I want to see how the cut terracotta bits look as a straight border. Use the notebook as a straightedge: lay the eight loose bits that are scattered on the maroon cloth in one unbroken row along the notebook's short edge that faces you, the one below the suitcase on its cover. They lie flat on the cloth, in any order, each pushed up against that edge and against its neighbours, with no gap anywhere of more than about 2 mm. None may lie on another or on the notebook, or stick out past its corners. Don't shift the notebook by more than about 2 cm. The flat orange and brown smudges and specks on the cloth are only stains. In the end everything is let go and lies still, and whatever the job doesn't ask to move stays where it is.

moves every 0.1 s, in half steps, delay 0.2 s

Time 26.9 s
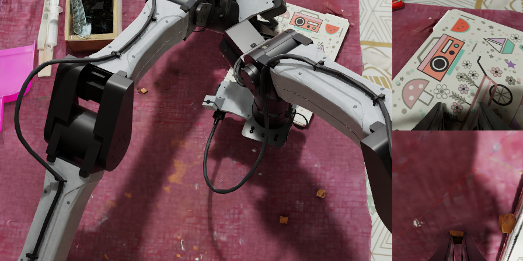C569 R518708328502600498535501593010 L524704377581558508509501400030

R497502508 L484566496495496514500
R497502508 L484566496495496514500
R497502508 L484566496493496513500
R497500508 L484566496493496513500
R497500508 L484566496495496514500
R497500506 L484566496495496514500
R498502504 L484566496493496513500
R500502504 L484566496493496513500
L484566496495496514500
R500500502500502500520 L484566496495496514500
R500502502500502500520 L484566496495496514500
R500502502500502500514 L484566496493496513500
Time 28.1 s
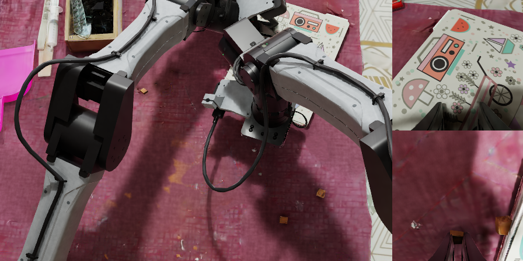C569 R517708328502600498536501593022 L524704377581558508509501400030

L484566496493496513500
L484566496495496514500
L484566496495496514500
R497468506504502504500 L484566496495496514500
R495432508509500507500 L484566496493496513500
R487442485511504507500 L484566496493496513500
R478456462513508509500 L484566496495496514500
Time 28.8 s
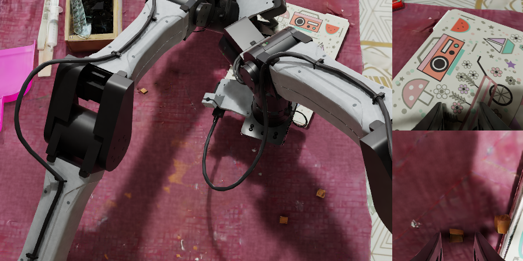C569 R518706328502600498537501593029 L524704377581558508509501400030

R476476435511512509500 L484566496495496514500
R474494419507510507500 L484568496493496513500
R482496438504508504500 L484566496495496514500
R494502475498508500500 L484566496495496514500
R502510504496508498500 L484566496493496513500
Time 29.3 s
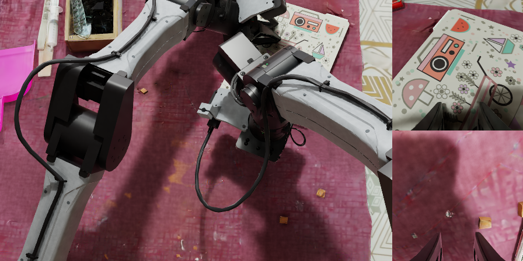C569 R514704319499600502542499591029 L524704377581558508509501400030

R503518514494506495500 L484566496493496513500
R501520514494502495500 L484566496495496514500
R503516510494502497500 L484566496495496514500
R503506510 L484566496493496513500
R503500512 L484566496493496513500
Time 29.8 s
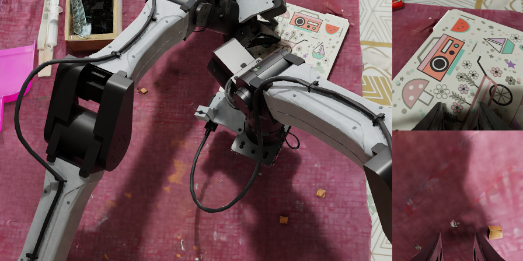C569 R514708321501600499545500590029 L524704377581558508509501400030

R505500513 L484566496495496514500
R507500513 L484566496495496514500
R507500513 L484566496495496514500
R507500513 L484566496493496513500
R505498513 L484566496493496513500
